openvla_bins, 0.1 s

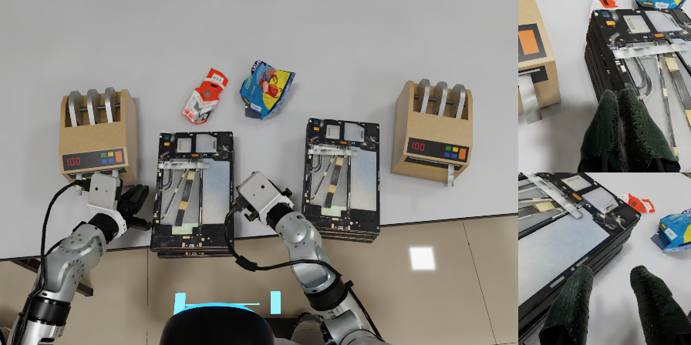R -20 21 888, -52 -51 69, 73 -68 5, 28. L -224 36 885, 34 -51 79, 94 19 -28, 0. Camera 944, 1 -40 -92

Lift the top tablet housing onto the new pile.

127 127 135 123 133 131 100 128 126 136 128 128 128 0
